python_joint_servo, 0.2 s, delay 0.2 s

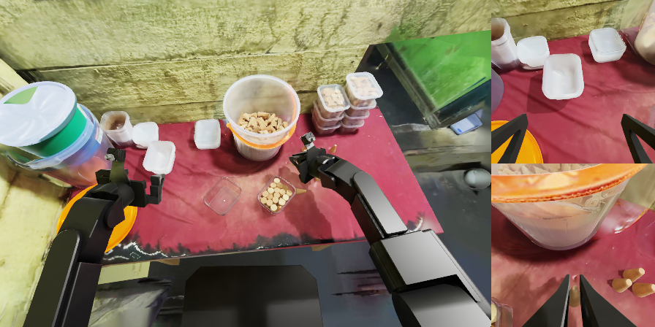R joints -9 13 13 -71 -10 28 23, 571 -131 56, 64 48 -60, 59 -81 -2, 11. L joints -15 -16 7 105 17 -11 -39, 471 287 145, 78 -11 -61, -14 -99 -1, 98. Torso joints 12. Base. Camera 218 24 654, 49 0 -87, -1 -100 0
right.servo_j([-0.152, 0.227, 0.226, -1.237, -0.166, 0.484, 0.398])
right.gripper.move(0.011)
left.servo_j([-0.262, -0.287, 0.124, 1.829, 0.305, -0.183, -0.682])
left.gripper.move(0.098)
torso.move(0.012)
base.move(0.000, 0.000, 0.000)

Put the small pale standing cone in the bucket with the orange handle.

right.servo_j([-0.165, 0.205, 0.152, -1.676, -0.263, 0.329, 1.135])
right.gripper.move(0.005)
left.gripper.move(0.100)
base.move(0.000, 0.000, -0.002)
